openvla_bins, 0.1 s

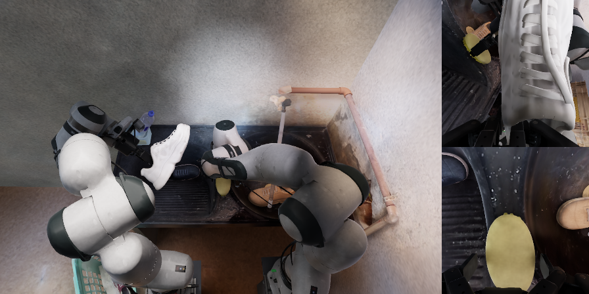R 8 155 1179, -2 66 75, 100 6 -3, 89. L -231 74 976, 78 60 20, 29 -5 -96, 13. Camera 1102, -1 -55 -84

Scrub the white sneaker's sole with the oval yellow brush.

128 117 118 128 128 128 255 128 128 128 128 128 128 0
